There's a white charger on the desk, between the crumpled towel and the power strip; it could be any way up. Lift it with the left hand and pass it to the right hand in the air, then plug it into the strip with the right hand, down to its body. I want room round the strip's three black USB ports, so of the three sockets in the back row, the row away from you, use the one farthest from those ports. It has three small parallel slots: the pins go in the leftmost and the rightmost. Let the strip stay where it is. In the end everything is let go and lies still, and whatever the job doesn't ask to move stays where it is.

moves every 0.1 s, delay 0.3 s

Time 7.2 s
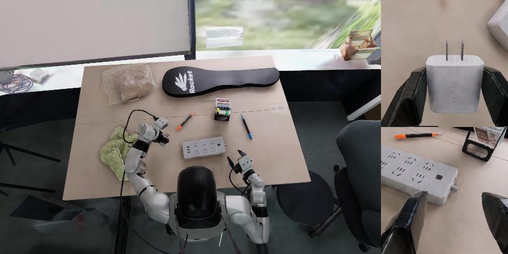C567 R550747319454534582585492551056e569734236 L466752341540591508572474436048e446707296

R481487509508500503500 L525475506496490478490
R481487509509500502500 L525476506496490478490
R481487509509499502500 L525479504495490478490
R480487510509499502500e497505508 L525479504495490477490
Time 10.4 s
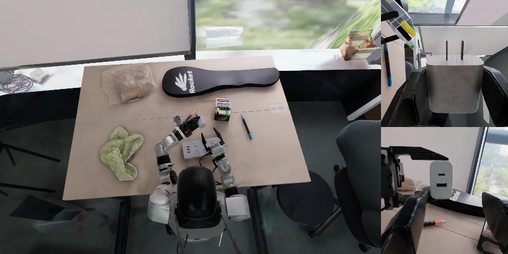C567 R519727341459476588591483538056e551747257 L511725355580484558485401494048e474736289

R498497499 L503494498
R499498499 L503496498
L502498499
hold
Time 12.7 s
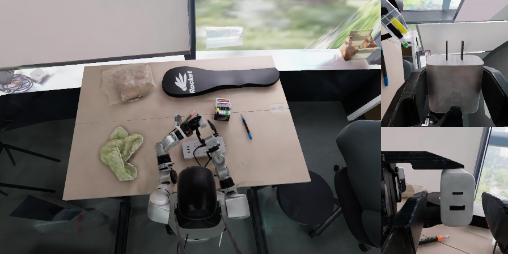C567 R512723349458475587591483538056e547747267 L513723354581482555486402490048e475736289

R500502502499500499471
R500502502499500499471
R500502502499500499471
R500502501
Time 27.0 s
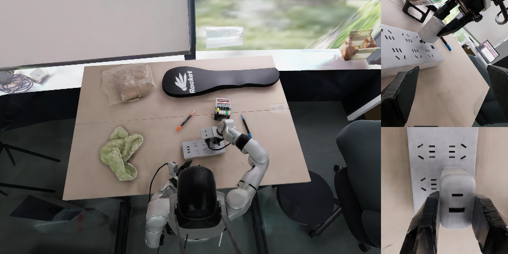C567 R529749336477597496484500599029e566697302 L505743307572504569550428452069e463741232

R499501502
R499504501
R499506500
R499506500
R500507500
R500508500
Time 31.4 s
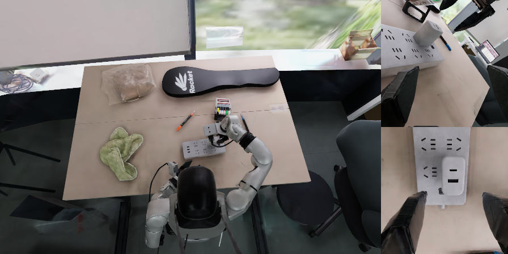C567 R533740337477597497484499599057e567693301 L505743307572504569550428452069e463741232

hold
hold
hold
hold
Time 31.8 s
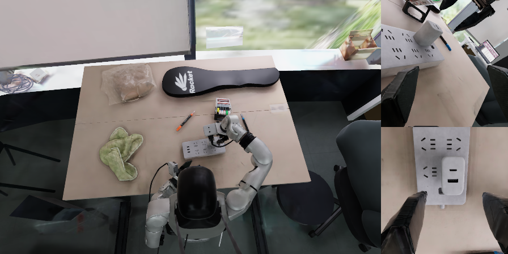C567 R533740337477597497484499599057e567693301 L505743307572504569550428452069e463741232

hold
hold
hold
hold
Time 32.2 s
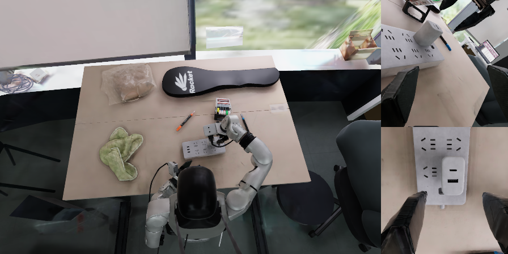C567 R533740337477597497484499599057e567693301 L505743307572504569550428452069e463741232

done
